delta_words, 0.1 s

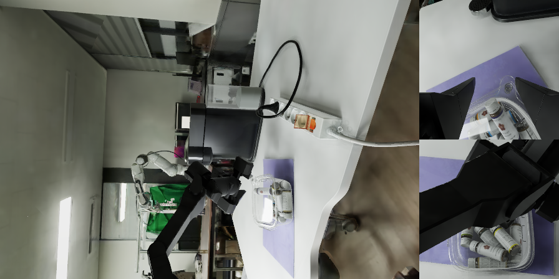R -802 218 148, -64 74 20, 57 28 77, 59. Camera 310, -93 10 35, 11 99 0

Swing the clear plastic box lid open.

R left 5 down 1 near 1 tipaway 0 open 3
